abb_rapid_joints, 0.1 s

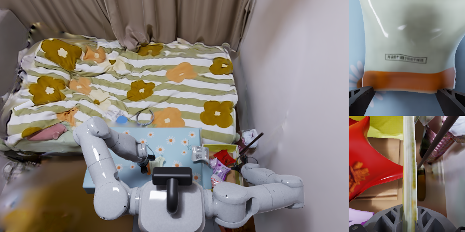R joints -52 -18 -10 -82 95 2 -11, 308 -435 -60, 42 -1 -91, -2 -100 0, 8. L joints -11 -62 69 -109 -80 24 5, 282 183 22, 1 -5 -100, -98 -21 0, 61. Camera -102 -13 1311, 50 1 -86, 2 -100 0
T_ROB_R: MoveAbsJ [-52.2,-18.2,-9.9,-82.3,95.0,2.1,-10.7], vmax, fine, tool0;
T_ROB_R: g_MoveTo 8.1;
T_ROB_L: MoveAbsJ [-11.1,-61.7,69.3,-108.9,-79.7,23.8,4.6], vmax, fine, tool0;
T_ROB_L: g_MoveTo 61.4;

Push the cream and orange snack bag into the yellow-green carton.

T_ROB_R: g_MoveTo 0.0;
T_ROB_L: MoveAbsJ [-9.9,-63.4,67.2,-108.0,-81.7,25.0,5.2], vmax, fine, tool0;
T_ROB_L: g_MoveTo 62.5;
